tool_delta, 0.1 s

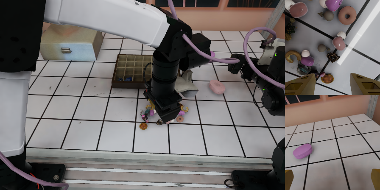R 358 367 501, 14 22 96, 98 11 -17, 93. L 49 410 326, 0 100 0, 46 0 -89, 36. Camera 468, 0 72 69, 100 1 0

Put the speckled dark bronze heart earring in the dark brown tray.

R500500500500500500500 L502499502500501498499
